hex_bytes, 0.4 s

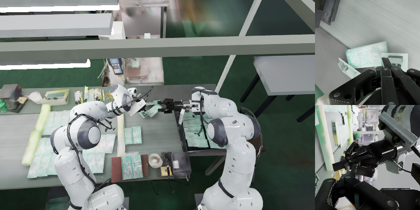R 4 1022 691, -100 1 0, -1 -100 0, 88. L -93 1128 731, 49 87 11, -73 47 -50, 0. Camera 1250, 0 82 57, 100 0 0

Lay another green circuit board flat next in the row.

80080080080080080000076C81081774C7CF7F78AE
